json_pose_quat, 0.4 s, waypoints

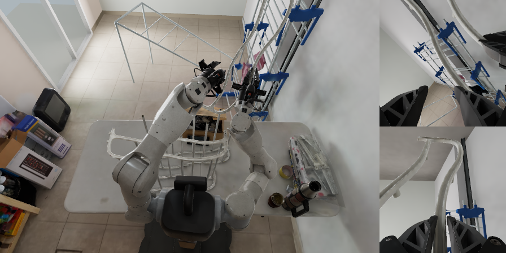R 531 -250 768, 89 -23 41, -23 -97 -5, 15. L 504 -102 801, 83 -52 -19, -51 -58 -63, 35. Camera -193 -2 1379, 56 2 -83, 6 -100 1
{"right": {"position": [0.531, -0.250, 0.768], "rotation": [0.081, 0.539, -0.084, 0.835], "gripper": 0.015}, "left": {"position": [0.504, -0.102, 0.801], "rotation": [0.046, -0.623, 0.454, -0.635], "gripper": 0.035}}

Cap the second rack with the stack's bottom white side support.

{"right": {"gripper": 0.000}, "left": {"position": [0.569, -0.183, 0.855], "rotation": [-0.048, -0.582, 0.278, -0.762], "gripper": 0.036}}
